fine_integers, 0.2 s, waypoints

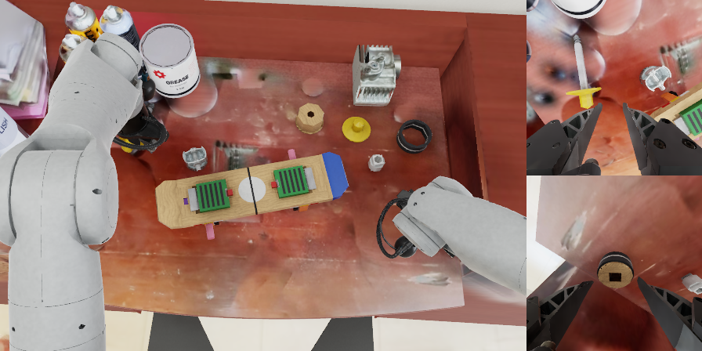R 384 -322 62, 23 -29 -93, 72 69 -4, 78. L 522 258 76, -2 0 -100, -37 -93 1, 39. Camera 103 -12 972, 38 2 -93, 6 -100 0
38406,-32226,6206,10841,25817,-2653,7799,52207,25816,7605,30764,-5986,-346,3862

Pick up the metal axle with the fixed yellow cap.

38401,-32251,6244,10860,25849,-2652,7846,53337,30128,7309,31149,-3808,176,3780
